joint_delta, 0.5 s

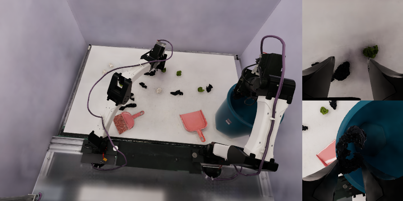R joints -9 74 104 -85 6 11, 235 -355 333, 56 -20 -80, -36 -93 -2, 37. L joints -30 143 127 -27 -12 -12, 571 26 71, 72 -15 -67, -21 -98 0, 58. Camera -161 19 947, 46 3 -89, 8 -100 1

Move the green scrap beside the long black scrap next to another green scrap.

R312487458564436411498 L460560589488441460501
